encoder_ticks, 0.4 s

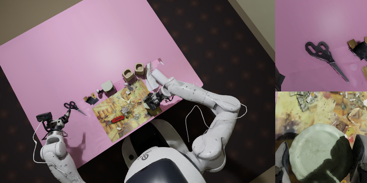R joints -51 -27 29 -96 -67 -54 -2, 319 -161 80, -5 77 -63, 100 9 4, 79. L joints 69 -56 -90 -97 48 -11 -51, 565 335 232, 80 -25 -54, -28 -96 3, 120. Camera 316 -76 1202, 11 -7 -99, -53 -85 0
1472,1743,2375,960,1285,1429,2021,79,2834,1416,1029,944,2593,1922,1465,120

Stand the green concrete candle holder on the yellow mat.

1586,1658,2334,1090,1238,1474,1967,38,2834,1416,1029,944,2593,1922,1465,120
